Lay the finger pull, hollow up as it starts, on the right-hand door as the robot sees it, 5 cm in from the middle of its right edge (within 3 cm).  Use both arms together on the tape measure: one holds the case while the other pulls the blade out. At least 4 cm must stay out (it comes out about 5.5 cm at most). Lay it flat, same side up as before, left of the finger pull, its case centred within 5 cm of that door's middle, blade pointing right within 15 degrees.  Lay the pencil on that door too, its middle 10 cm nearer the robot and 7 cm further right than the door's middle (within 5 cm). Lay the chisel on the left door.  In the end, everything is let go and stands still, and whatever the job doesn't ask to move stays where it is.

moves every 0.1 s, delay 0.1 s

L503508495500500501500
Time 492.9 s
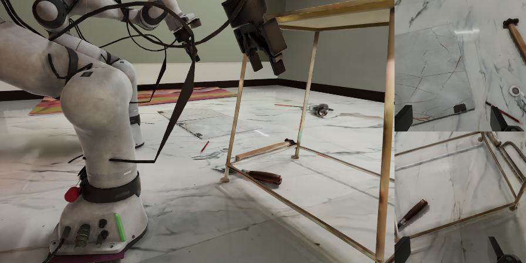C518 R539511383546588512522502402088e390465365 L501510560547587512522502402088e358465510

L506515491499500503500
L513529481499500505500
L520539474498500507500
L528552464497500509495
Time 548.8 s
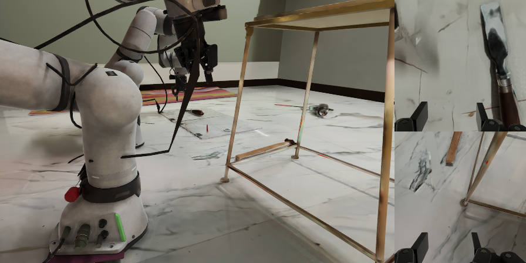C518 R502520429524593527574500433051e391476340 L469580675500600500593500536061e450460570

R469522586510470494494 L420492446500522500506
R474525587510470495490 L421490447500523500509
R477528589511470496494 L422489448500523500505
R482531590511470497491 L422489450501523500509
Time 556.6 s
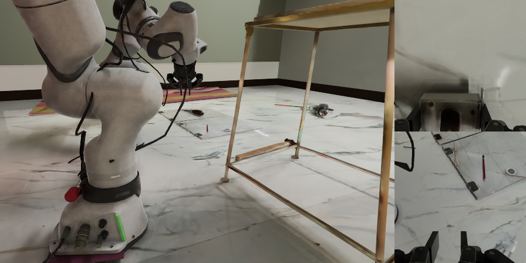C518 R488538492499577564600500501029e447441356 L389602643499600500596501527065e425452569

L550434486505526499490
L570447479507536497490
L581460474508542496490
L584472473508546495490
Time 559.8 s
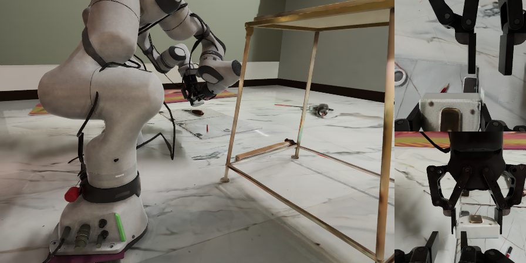C518 R499558564453550573585501553029e463466437 L502568576528586457415501447065e395446554

L499502502
L499502500
hold
hold
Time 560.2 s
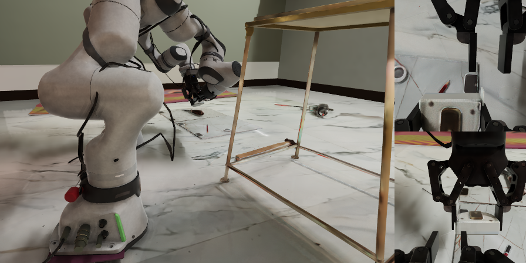C518 R500559565454550573584500554029e463467437 L502568577527587458415500447065e397446554

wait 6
R497502503
R496503507
R495504510
R496504510
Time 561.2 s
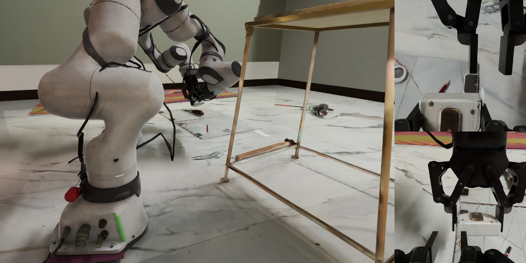C518 R499559565453550573584500554029e463467437 L502568577527587458415500447065e397446554

R498505511
R499507512
R499508513
R498508514
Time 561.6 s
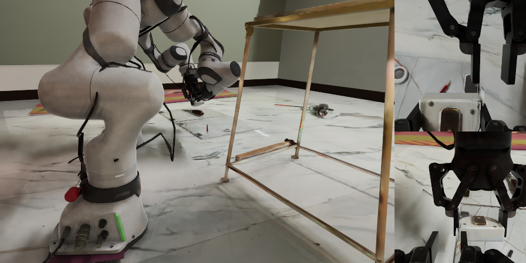C518 R498559567453550573584499554029e463467438 L502568577527586458415500447065e397446554

R498507514 L498501499
R499506511 L498501499
R501505509
R501504507
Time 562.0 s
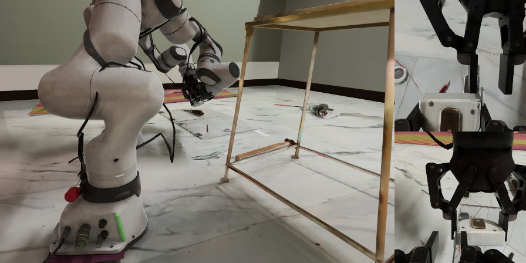C518 R497560569453550573584499555029e463469439 L502568577527586457416500446065e397446554

R502503506
R501503506
R501503506
R501504505
R501503504
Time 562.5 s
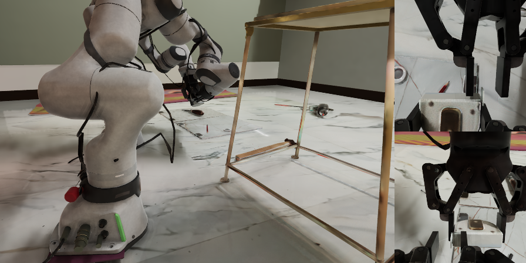C518 R497561570453550573584499554029e463469440 L502568577527586457416500446065e396446554

R501502502
hold
hold
hold
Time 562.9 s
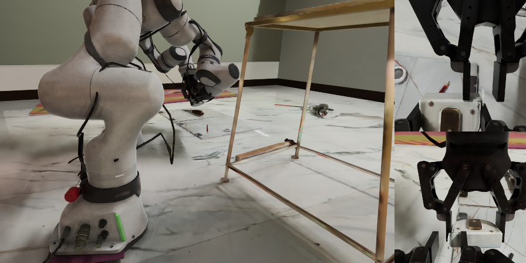C518 R497562571453550573584500554029e463471441 L502568577527586457416500446065e396446554

hold
hold
hold
hold
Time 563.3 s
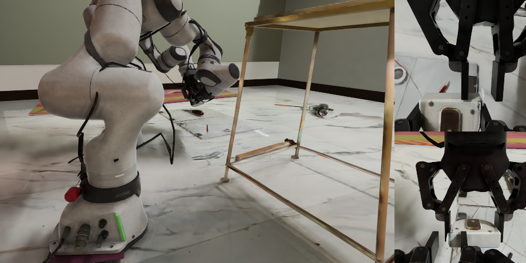C518 R497562571454550573585500553029e463471441 L502568577527586457415500447065e396446554

R498500499
R498500499
R498500499500499500471
R499500499500499500471
R494500495500500500474
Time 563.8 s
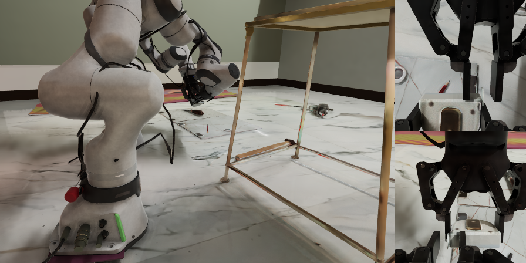C518 R497561571454550573584500554021e463470441 L502568577527586457415500447065e396446554

R489500492500500500484
R483500488500500500495
R480499484
R476498481 L502499500
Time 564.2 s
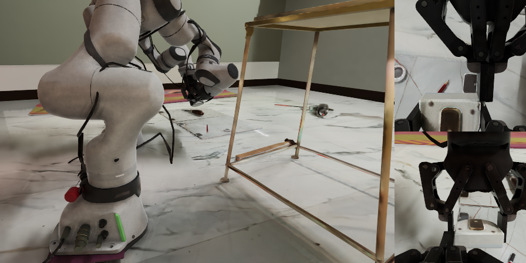C518 R496562570454550573585500553002e462470440 L501568577527587458415500447065e396446554

R474498479 L503498500
R475497480 L503498500
R476498481 L503498500
R482498485 L503498500
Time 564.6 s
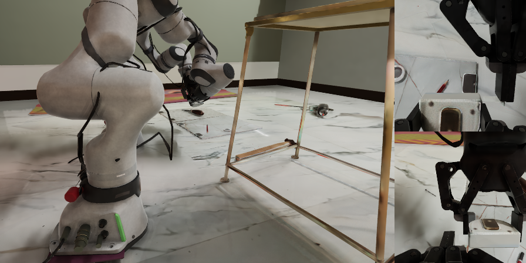C518 R491562567454551573585501553002e460467438 L501568577527587458415500447065e396446554

R486498488 L503498500
R490498490 L503498500
R491498491 L503498501
R492498492 L503498501
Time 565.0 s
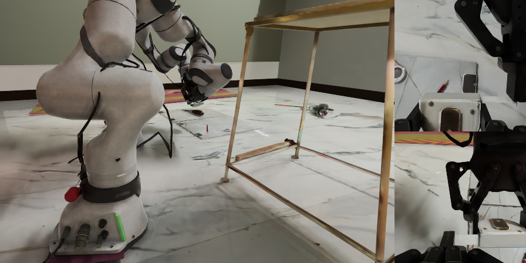C518 R489562566454551573585501553002e459465437 L501568577527587458415500447065e396446554

R492498493 L502499501
R495498495
R497499497
hold
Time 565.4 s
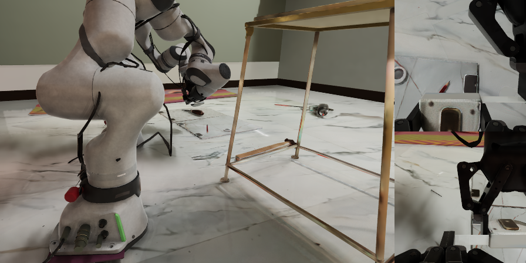C518 R487562564454550573585500553002e458464435 L502568577527587458415501447065e396446554

hold
R503500501
R503500502
R503500502
R503500502
R503500502
R503500502
R503500502
R503500502500500500518
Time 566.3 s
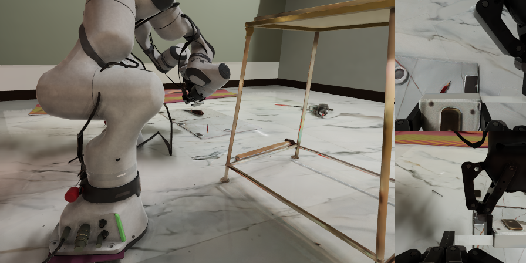C518 R486561563453550573584500554002e458463435 L502568577527586458416501446065e396446554

R503500502500500500518
R503500502500500500516
R501500502500500500506
R499500503
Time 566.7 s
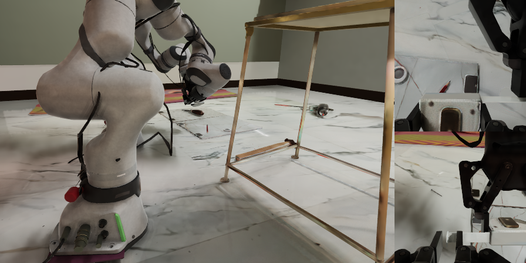C518 R487561563454550573585500553020e459463435 L502568577528586458416500446065e396446554

R498500503
R498501502
R499501501
R499502501
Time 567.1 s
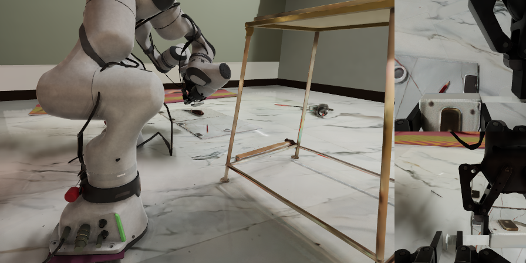C518 R487561564454550573584499554020e459463435 L502568577527586458416500446065e397446554

R500502501
hold
R505496493
R510490485
R518480471 L507503507503492502490
R524471458 L514506515505483504490
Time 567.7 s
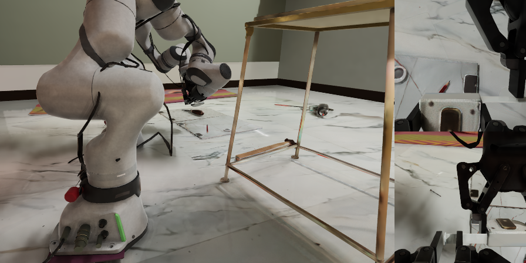C518 R489561563454550574585499553020e459463434 L502568577527586458416500446065e397445554

R526463446 L524512525509471508490
R525458438499498503500 L531517531511463511490
R518461440499498503500 L534522534511458515490
R512466445499498504500 L534526537511456517490
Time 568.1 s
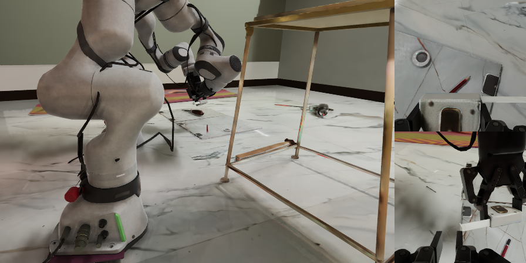C518 R500553554457551574585497552020e461458428 L509569584532590471434499425065e405443550

R502475456499498504500 L534526541510455520490
R496483465499497504500 L535525546510454521490
R492490474498497504500 L536526550509454522490
R490494480498497504500 L535527551508454523490
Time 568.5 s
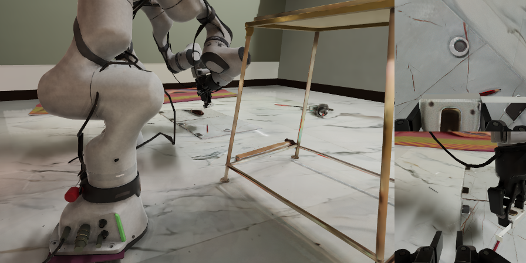C518 R505546545456550575585497552020e463452421 L520574592526596489474496403065e431441540

R490496483498498503500 L533537549504455524490
R491496484498498503500 L531546550502455523490
R491496485498498503500 L521557542501466518490
R492495485498498503500 L511565534500476513490
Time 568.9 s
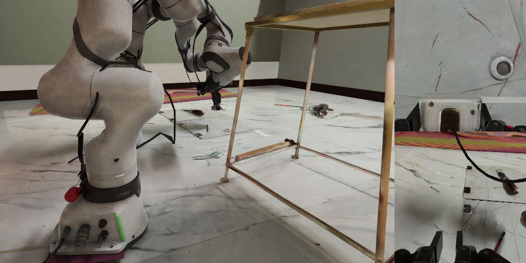C518 R504546544456550574585497553020e463452420 L532582602509600499518498402065e461452526

R493494487499499503500 L502562523500486508490
R496495491 L498553516499492505490
R497497495 L498536512499495502490e519521517
R498499498 L499523510499496500490e509512516
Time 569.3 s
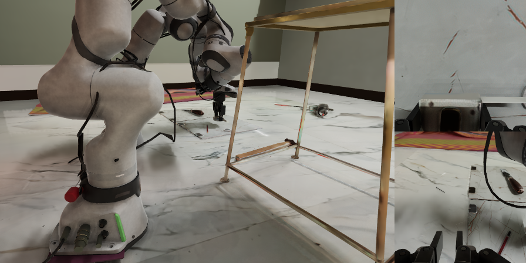C518 R502545540454550573584500554020e463450418 L534599607499600501531501405065e478466525

L500514510499497498490
R500502502 L499511510500497498490
R501502503 L499507509500497498490
R501502502 L498506509500497498490
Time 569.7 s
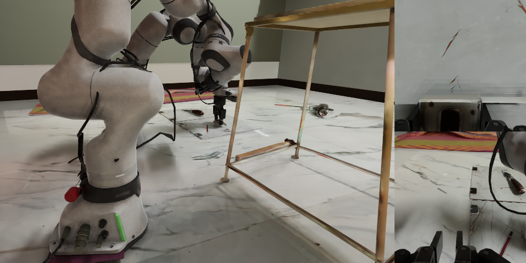C518 R502544540453549573584500554020e463450417 L534604607498600500532500405065e481470527

R502502502 L498504508501497498490
R502502502 L498503508501498498490
R502502502 L498503508501498498490
R502502502 L497503508500498498490
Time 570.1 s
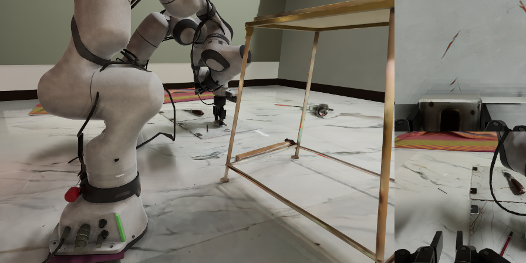C518 R502544540453550573584500554020e462450417 L534605608498600500532500405065e481470527

R502502502 L497502507
R502502502 L497501505
R502502502 L499500502
R501501503
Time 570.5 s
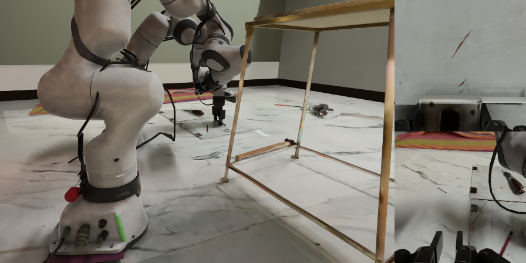C518 R502545540453550573584500554020e462450417 L533606610499600500535500406065e481470529

R501500503 L502498497
R501499503 L501498497
R502499503 L500498498
R501499502 L500498499
